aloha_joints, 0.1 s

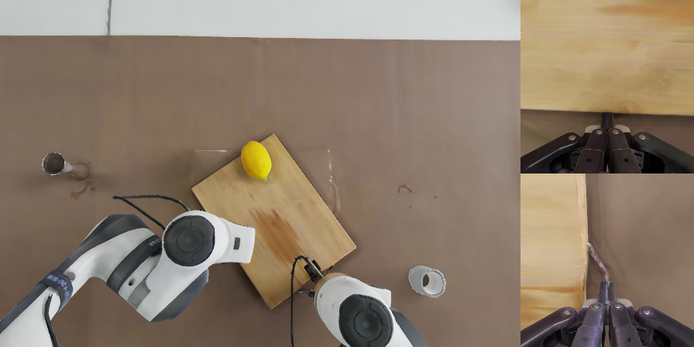R joints 16 -8 23 -149 5 140 92, 331 -136 34, -1 -1 -100, -82 -57 2, 3. L joints -2 11 -37 -129 9 137 13, 436 101 22, -2 1 -100, -82 -58 1, 0. Camera 462 12 856, 14 -2 -99, 0 -100 2
[-0.043, 0.191, -0.642, -2.248, 0.159, 2.394, 0.223, 0.00, 0.285, -0.141, 0.396, -2.593, 0.080, 2.446, 1.600, 0.03]

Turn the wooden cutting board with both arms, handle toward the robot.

[-0.039, 0.301, -0.629, -2.132, 0.256, 2.372, 0.413, 0.00, 0.307, -0.174, 0.467, -2.591, 0.116, 2.436, 1.867, 0.00]
